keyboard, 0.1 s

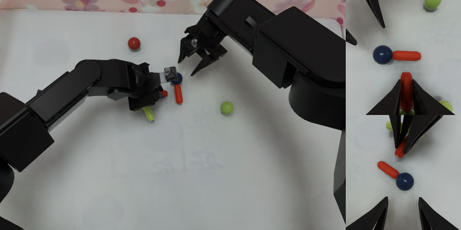R 94 740 313, -44 79 -43, -69 0 72, 45. L 20 755 241, 57 82 8, 16 -1 -99, 16. Camera 790, 7 97 24, 100 -7 0

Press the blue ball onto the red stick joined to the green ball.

L> f1 s1 x15
